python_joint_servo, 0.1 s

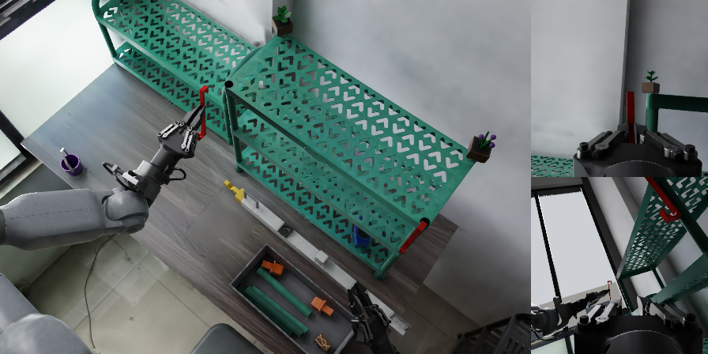R joints -47 54 -17 65 83 28 -72, 467 -47 227, 34 83 45, 92 -20 -33, 24. L joints -6 -2 76 -107 -68 -45 -35, 554 458 386, 98 9 19, 8 -100 5, 10. Camera 155 -40 1320, 34 27 -90, 62 -79 0
right.servo_j([-0.815, 0.938, -0.294, 1.132, 1.444, 0.494, -1.256])
right.gripper.move(0.024)
left.servo_j([-0.113, -0.042, 1.325, -1.866, -1.192, -0.794, -0.608])
left.gripper.move(0.010)

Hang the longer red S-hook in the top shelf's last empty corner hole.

left.servo_j([-0.015, -0.075, 1.190, -1.838, -1.099, -0.814, -0.590])
left.gripper.move(0.000)
